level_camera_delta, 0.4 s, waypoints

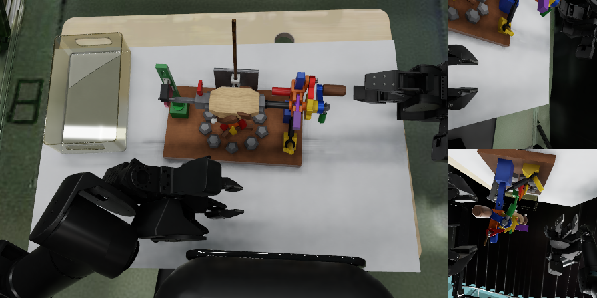R 211 656 307, -100 -4 5, 3 -98 -18, 62. L -24 702 113, 72 69 -1, -1 0 -100, 33. Camera 821, -6 96 29, 100 6 0

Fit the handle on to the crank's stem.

R516502499500501499501 L500500500500500500501
